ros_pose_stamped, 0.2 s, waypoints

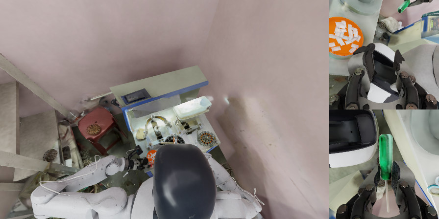R 213 -123 73, 2 37 -93, 99 -11 -2, 20. L 218 141 129, 10 -85 -51, -67 -44 60, 29. Camera 71 47 1184, 48 -1 -88, 1 -100 2
right_pose: {position: {x: 0.2127, y: -0.1229, z: 0.0727}, orientation: {x: -0.732, y: -0.655, z: -0.132, w: 0.134}}
right_gripper: {position: 0.0197}
left_pose: {position: {x: 0.2182, y: 0.1409, z: 0.1291}, orientation: {x: 0.820, y: -0.291, z: 0.218, w: 0.442}}
left_gripper: {position: 0.0293}

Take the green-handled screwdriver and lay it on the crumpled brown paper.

right_pose: {position: {x: 0.1937, y: -0.0659, z: 0.0795}, orientation: {x: -0.669, y: -0.715, z: -0.154, w: 0.135}}
right_gripper: {position: 0.0000}
left_pose: {position: {x: 0.2057, y: 0.1391, z: 0.1355}, orientation: {x: 0.816, y: -0.273, z: 0.216, w: 0.462}}
left_gripper: {position: 0.0300}
